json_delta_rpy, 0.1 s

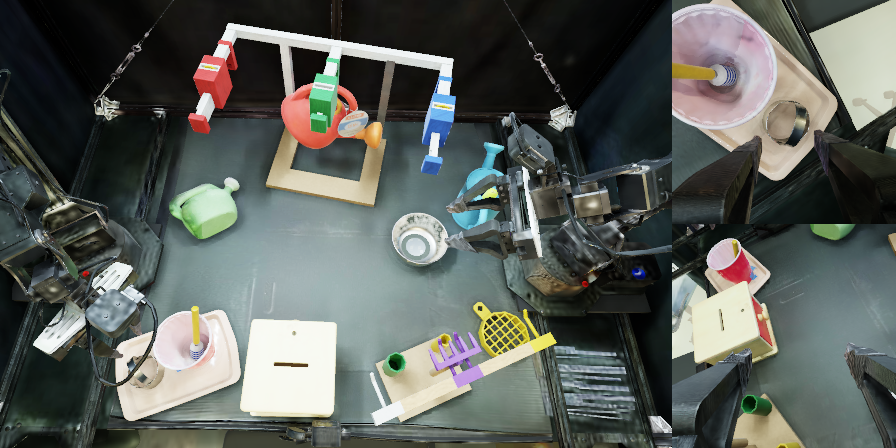R -49 -174 318, 4 86 -51, 91 -24 -33, 62. L -193 325 163, -36 -29 -89, -88 42 22, 35. Camera -317 -1 840, 45 -1 -89, 2 -100 2

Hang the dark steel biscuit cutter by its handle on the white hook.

{"left": {"position": {"x": 2.7, "y": 8.0, "z": -4.9}, "rotation": {"roll": -1.8, "pitch": -0.8, "yaw": -3.4}, "grip": 0.59}}
